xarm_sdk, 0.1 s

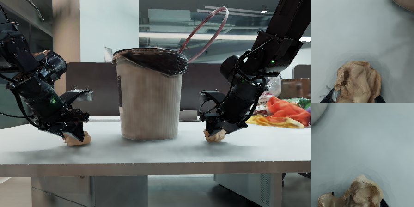R 449 -169 20, 60 26 -75, 39 -92 0, 45. L 400 215 21, 61 -23 -76, -35 -94 0, 37. Camera -33 -7 122, 100 2 -2, 2 -100 0
right.set_servo_cartesian([449.2, -168.7, 19.9, -179.7, -41.0, 23.0])
right.set_gripper_position(435)
left.set_servo_cartesian([399.9, 214.7, 21.0, -179.7, -40.8, -20.8])
left.set_gripper_position(359)

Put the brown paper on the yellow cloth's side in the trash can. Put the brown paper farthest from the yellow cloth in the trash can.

right.set_servo_cartesian([444.4, -165.7, 13.0, -178.3, -39.9, 23.2])
right.set_gripper_position(0)
left.set_servo_cartesian([399.8, 214.7, 21.9, -179.7, -40.8, -20.8])
left.set_gripper_position(0)
